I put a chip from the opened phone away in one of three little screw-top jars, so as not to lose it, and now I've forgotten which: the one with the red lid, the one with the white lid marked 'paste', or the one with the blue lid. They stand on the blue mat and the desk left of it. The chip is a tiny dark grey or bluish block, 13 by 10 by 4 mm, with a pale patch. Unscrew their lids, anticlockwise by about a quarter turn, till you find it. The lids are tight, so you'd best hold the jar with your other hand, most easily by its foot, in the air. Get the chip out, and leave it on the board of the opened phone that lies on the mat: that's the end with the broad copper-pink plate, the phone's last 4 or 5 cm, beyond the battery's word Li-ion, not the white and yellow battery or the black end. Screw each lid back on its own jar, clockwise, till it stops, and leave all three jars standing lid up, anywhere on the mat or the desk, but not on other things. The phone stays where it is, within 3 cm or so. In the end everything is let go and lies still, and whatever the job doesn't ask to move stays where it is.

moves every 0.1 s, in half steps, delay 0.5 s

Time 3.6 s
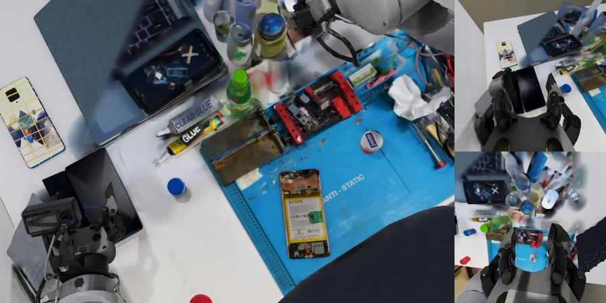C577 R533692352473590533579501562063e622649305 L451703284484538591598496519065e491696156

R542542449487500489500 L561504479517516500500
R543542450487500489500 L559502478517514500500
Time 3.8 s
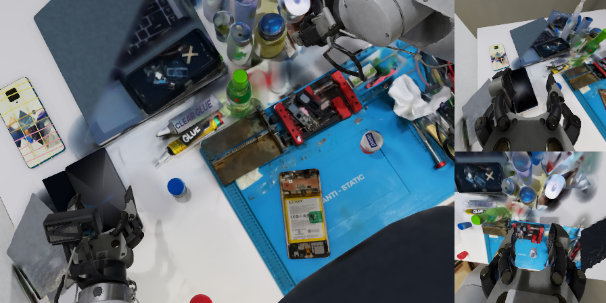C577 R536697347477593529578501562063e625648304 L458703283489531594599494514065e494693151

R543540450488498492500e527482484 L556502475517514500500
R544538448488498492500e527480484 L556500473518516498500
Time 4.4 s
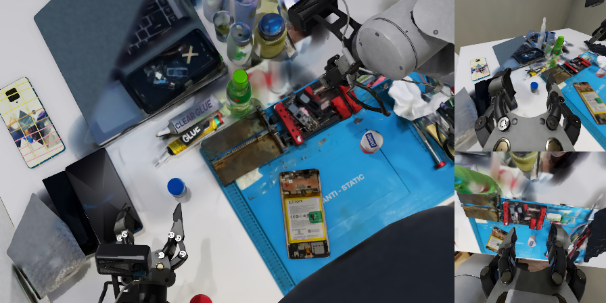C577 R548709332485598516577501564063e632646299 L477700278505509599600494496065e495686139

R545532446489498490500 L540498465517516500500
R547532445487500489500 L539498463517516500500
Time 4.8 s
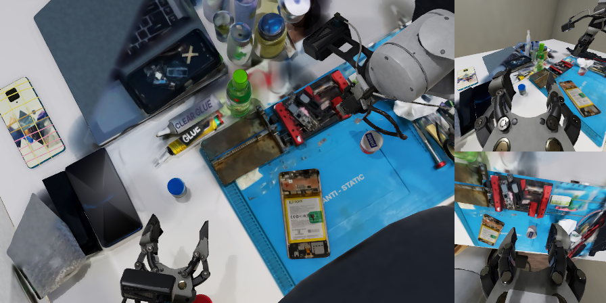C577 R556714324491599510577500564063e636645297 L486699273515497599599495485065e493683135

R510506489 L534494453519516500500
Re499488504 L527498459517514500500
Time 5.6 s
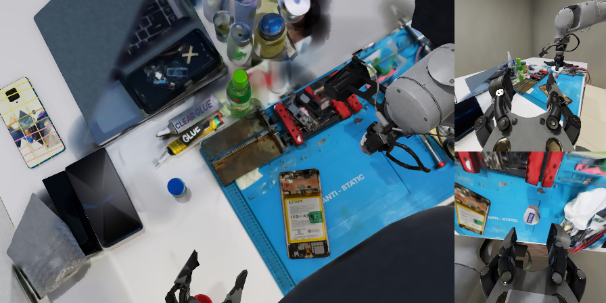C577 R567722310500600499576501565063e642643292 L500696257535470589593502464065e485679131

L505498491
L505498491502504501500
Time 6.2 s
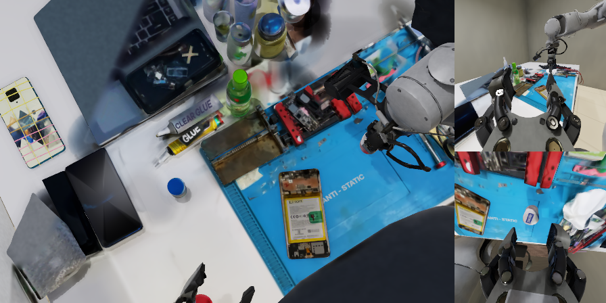C577 R567722310500600500576500565063e642642292 L502695252540464584591506459065e482678130

Re499490504
Re499490504
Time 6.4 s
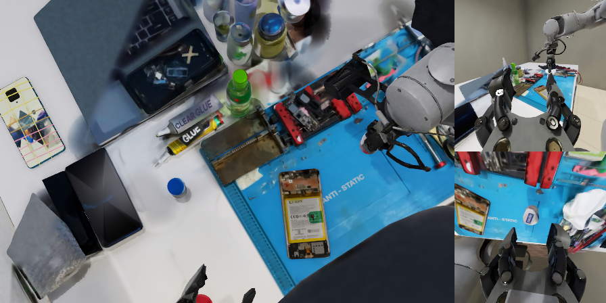C577 R567722310500600500576500565063e642642292 L503694251541462583590506457065e481678130

R501498503
hold
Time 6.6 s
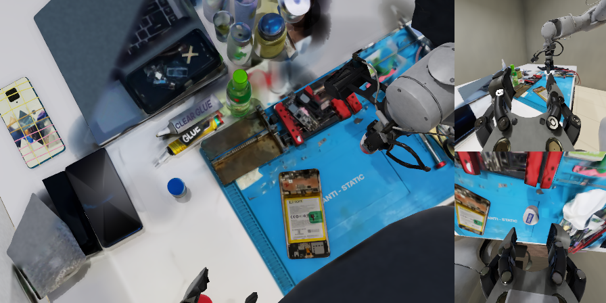C577 R567722310500600500576500565063e642642292 L503694250542461582590507457065e481678130

hold
hold
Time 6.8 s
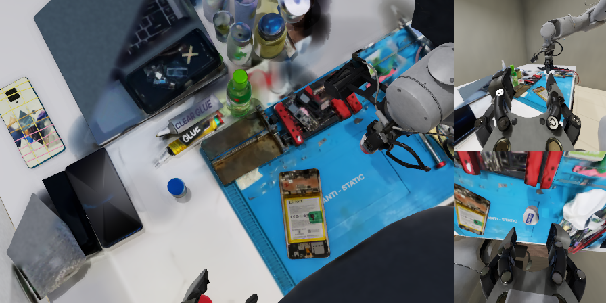C577 R567722310499600499576501565063e641642293 L504694250542461582590507457065e481678130

hold
hold
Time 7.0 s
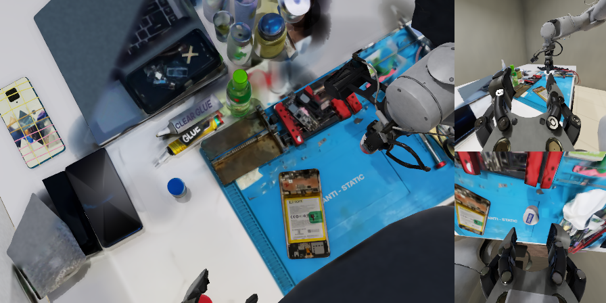C577 R567722311499600500576500565063e641641293 L504694250542461582590507457065e481678130

hold
hold
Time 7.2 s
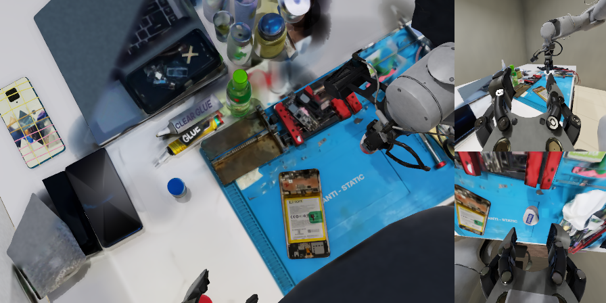C577 R567722310500600500576500565063e641641293 L504694250542461582590507457065e481678130

R497514501
R497524501
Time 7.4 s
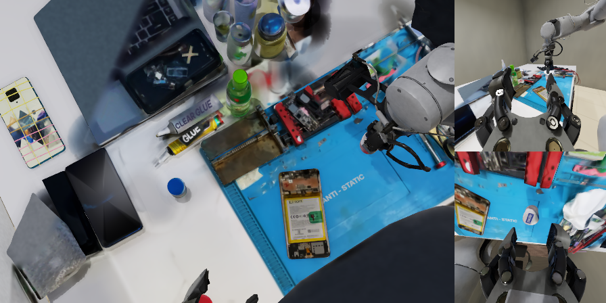C577 R567722310500600500576500565063e641641293 L504694250542461582590507457065e481678130

R499526497
R499522496
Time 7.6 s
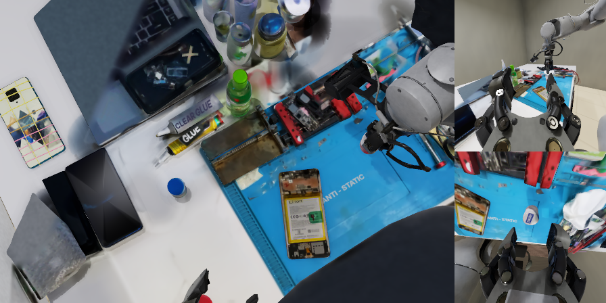C577 R567722310500600500576500565063e641641293 L504694249542461582590507457065e481678130

R501520498
R501518498
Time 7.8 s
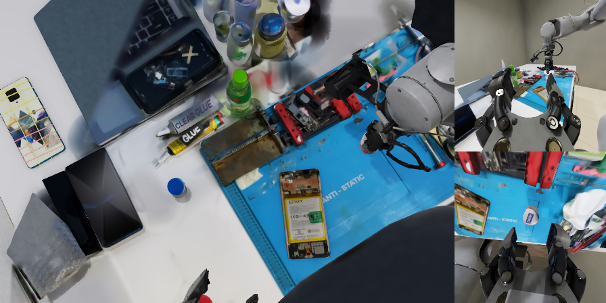C577 R567723311499600501576500565063e641641293 L504694249542461582590507457065e481678130

R501518498
R501514498
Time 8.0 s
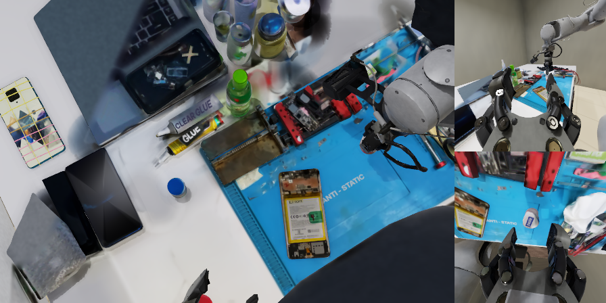C577 R567725311499600500576500565063e641642293 L504694249542461582590507457065e481678130

R501514496
R501514498
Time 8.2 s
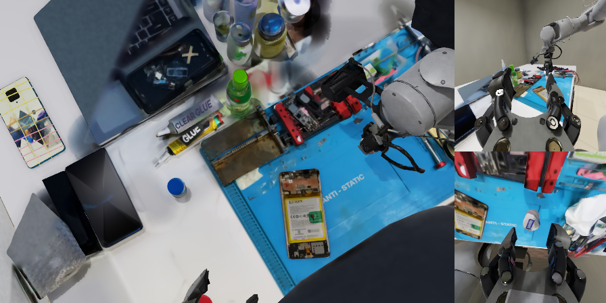C577 R567727311499600500576500565063e640642294 L504694249542461582590507457065e481678130

R501512498498498499460
R501506498498498499460
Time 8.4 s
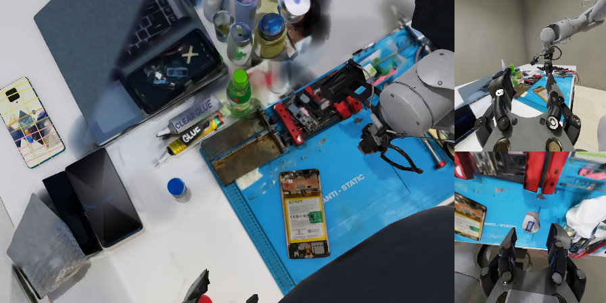C577 R566728311499600500576500565063e640643294 L504694249542461582590507457065e481678130

R501502498500500500460
R501502498501500498465
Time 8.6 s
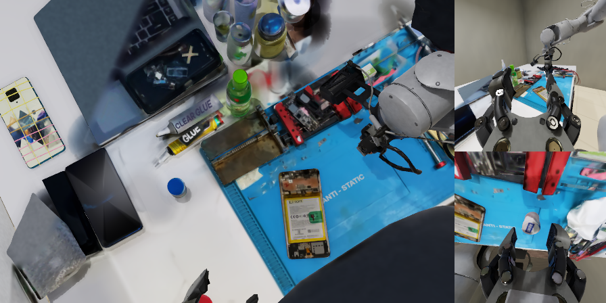C577 R566729311499600500576500565063e640643294 L504694249542461582590507457065e481678130

R501502496499500497465
R501502496498500499465
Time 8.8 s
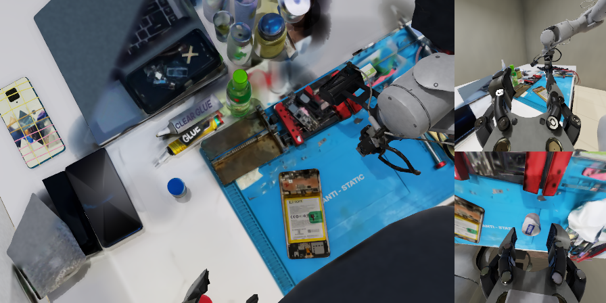C577 R566730311499600500576501565050e639643294 L504694249542461582590507457065e481678130

hold
hold
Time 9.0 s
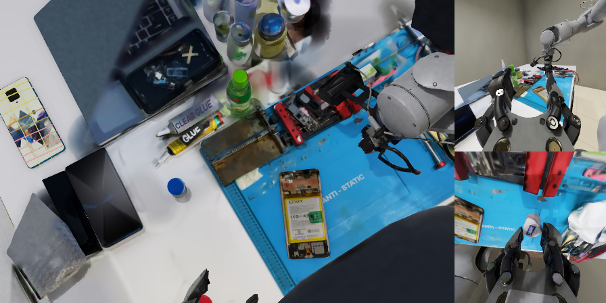C577 R566730311499600500576501565036e639643294 L504694249542461582590507457065e481678130

hold
hold
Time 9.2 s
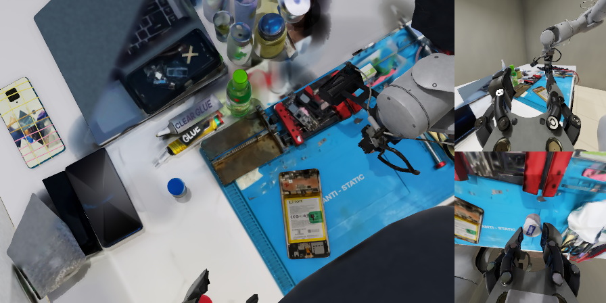C577 R566730311500600500576500565036e639643294 L504694249542461582590507457065e481678130

R499480497497498503490
R498460495492498504490
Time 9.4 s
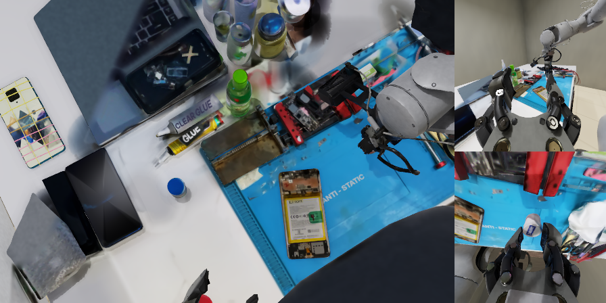C577 R566730311500600500576500565036e639643294 L504694249542461582590507457065e481678130

R475452487488498509490
R454456473485498514490
R452464468485496514490
R450472467485496514490
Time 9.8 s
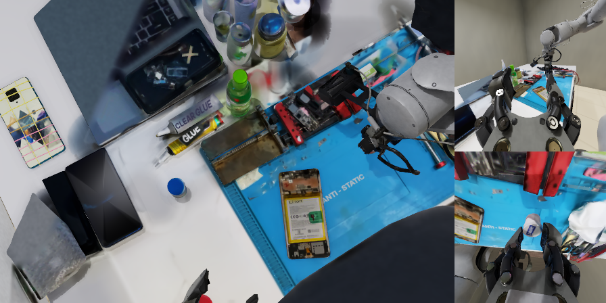C577 R567730309499600498576502565036e640643294 L504694249542461582590507457065e481678130

R446476462482496515490
R446480462483496513490
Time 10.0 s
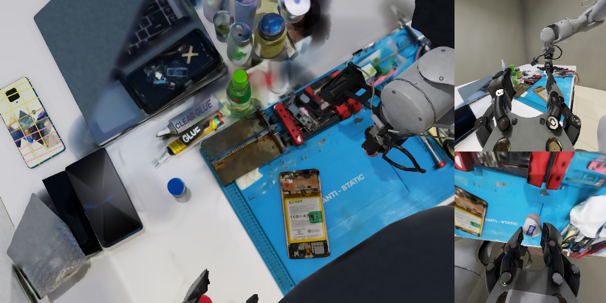C577 R565725308497600493575507565036e640642294 L504694249542461582590507457065e481678130

R448480460483496513490
R445478457483496513490
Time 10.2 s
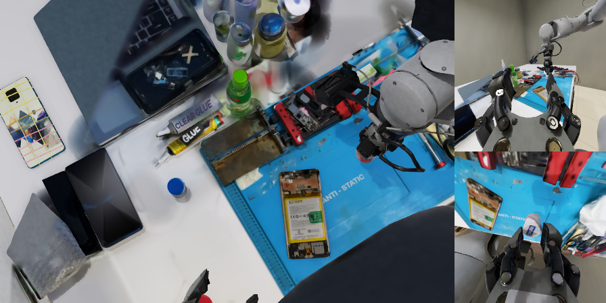C577 R560722304492599486574515565036e639642295 L504694249542461582590507457065e481678130

R448478460485498514490
R448474460485498514490
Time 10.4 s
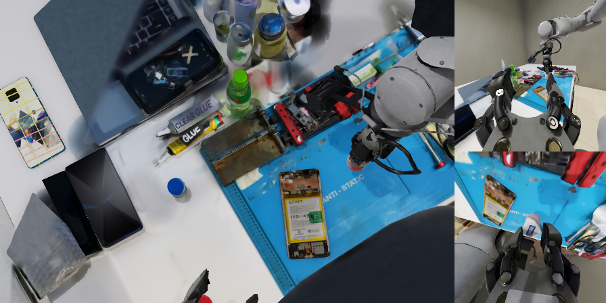C577 R555719299488597479572523565036e637642296 L504694249542461582590507457065e481678130

R449470458483496513490e474500518
R450468461483496511490e474500518
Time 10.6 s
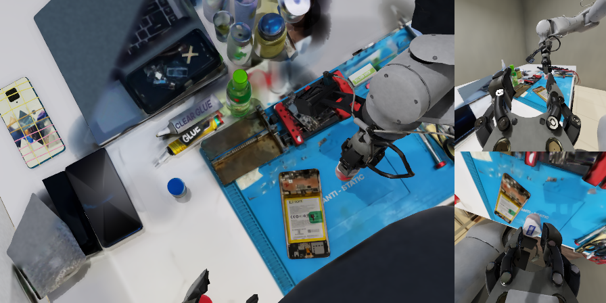C577 R550718295484595472570531564036e635643298 L504694249542461582590507457065e481678130

R451466465486496510490
R449464465485496512490
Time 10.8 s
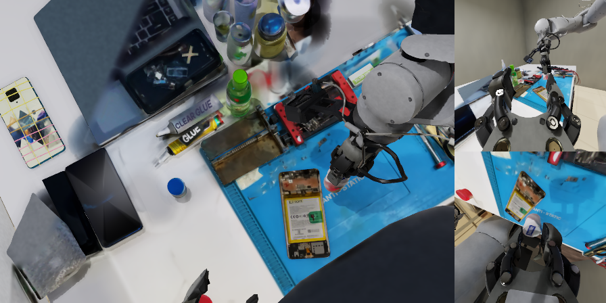C577 R544715290480592466568538562036e633644299 L504694249542461582590507457065e481678130

R452466462485496512490
R444458455482496515490
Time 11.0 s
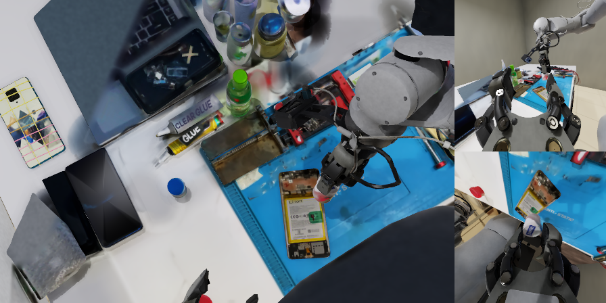C577 R539712285476588459566546560036e631645301 L504694249542461582590507457065e481678130

R433450444477496517490
R430446441477496517490
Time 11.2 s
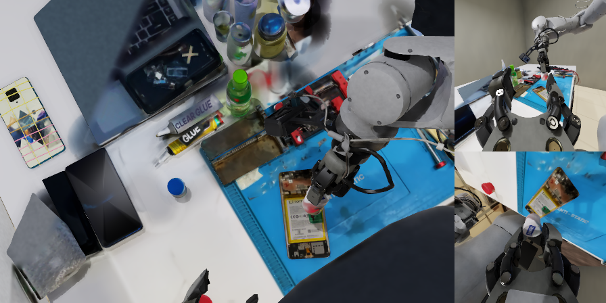C577 R535709281474585454563551558036e629645302 L504694249542461582590507457065e481678130

R432444442477496517490
R442448449480496514490
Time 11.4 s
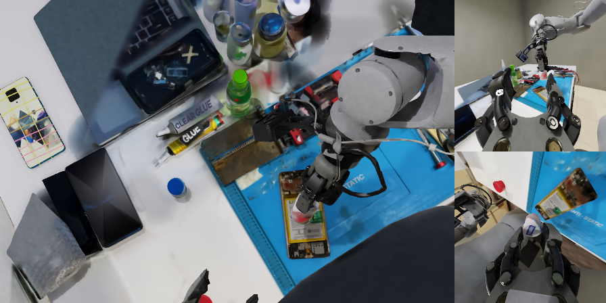C577 R530706277471581449561557556036e626646304 L504694249542461582590507457065e481678130

R450454457483496513490
R462468469488496509490
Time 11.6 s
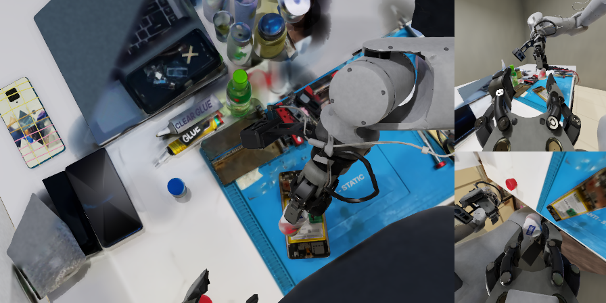C577 R523701271467574442556565551036e622648305 L504694249542461582590507457065e481678130

R474478478494498506490
R484488490
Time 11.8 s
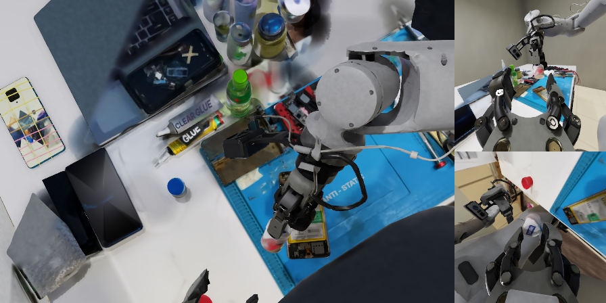C577 R516695265463567435552573545036e618650307 L504694249542461582590507457065e481678130

R495494496
hold
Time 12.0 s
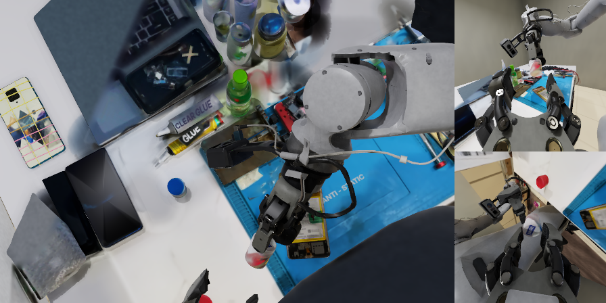C577 R511690260462561430548578541036e614651308 L504694249542461582590507457065e481678130

hold
hold
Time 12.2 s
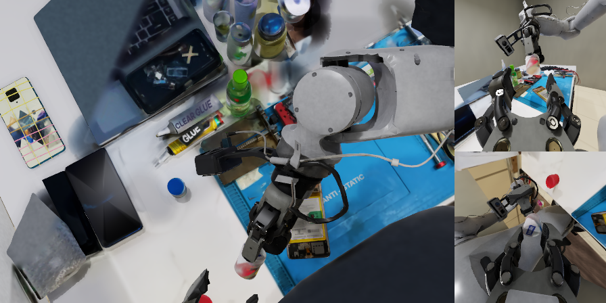C577 R509688258461558428546580539036e612652309 L504694249542461582590507457065e481678130

hold
hold
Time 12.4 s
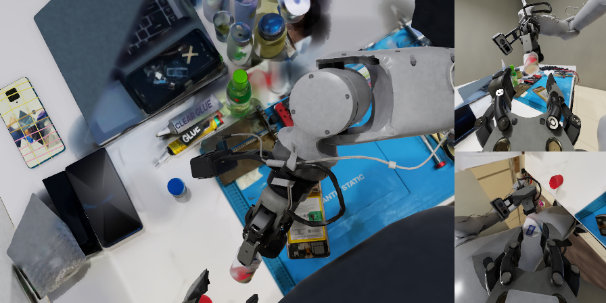C577 R508688257461558428546580539036e611653309 L504694249542461582590507457065e481678130

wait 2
R488512485 L500500500500502500487
R477524469 L500500500500502500487
R482526466 L497500501500500500493
R489518473
R494510487 L499500502500500500460
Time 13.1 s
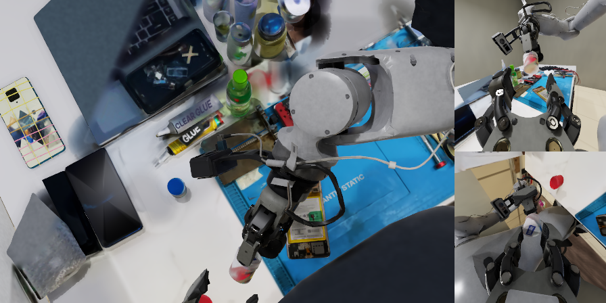C577 R508687257461557428545580539036e611653309 L504694249542461582590507457065e481678130

R499504496 L500500500500500500460
L500500500500500500462
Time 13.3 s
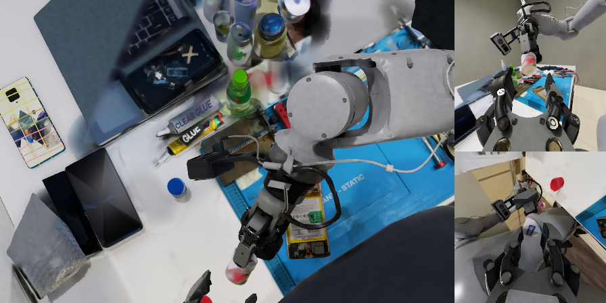C577 R505690255460558429545580539036e609654309 L504694249543461581590507456053e480678130

L500500500500500500466
L500500500500500500466
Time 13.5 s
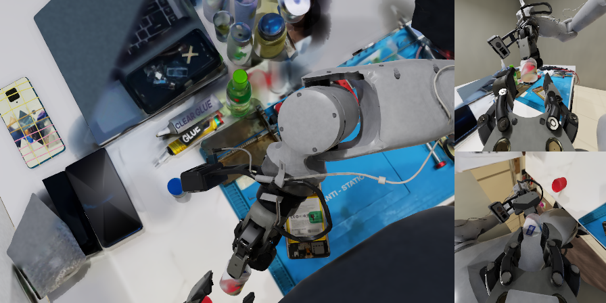C577 R504691252460557429545580539036e607656309 L504694249543461581590507456053e480678130

L500500500500500500466
R500502500516474531490
